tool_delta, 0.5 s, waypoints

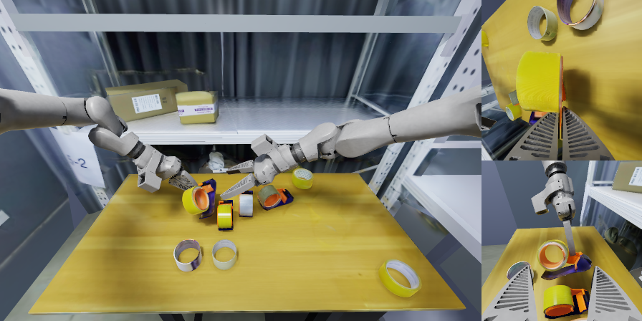R -44 441 493, -84 54 7, 9 0 100, 112. L -170 513 538, 58 80 16, -81 57 12, 4. Base. Camera 649, 0 58 82, 100 0 0

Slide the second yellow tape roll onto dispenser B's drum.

R498501497500500500502 L504524512481506509496 B500500500
